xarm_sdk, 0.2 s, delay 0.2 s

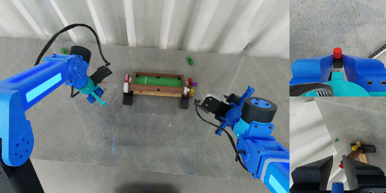R 368 -254 186, 77 0 -64, -59 37 -71, 19. L 410 198 88, 8 -11 -99, 70 71 -2, 18. Camera 138 -2 750, 38 2 -92, 4 -100 0
right.set_servo_cartesian([368.5, -254.1, 185.6, -132.0, 16.6, -104.6])
right.set_gripper_position(194)
left.set_servo_cartesian([409.7, 198.1, 87.6, -178.6, 7.9, 135.6])
left.set_gripper_position(179)

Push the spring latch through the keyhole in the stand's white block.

right.set_servo_cartesian([368.6, -254.2, 185.7, -132.1, 16.6, -104.6])
right.set_gripper_position(198)
left.set_servo_cartesian([429.2, 159.3, 107.9, -178.6, 12.5, 101.4])
left.set_gripper_position(36)
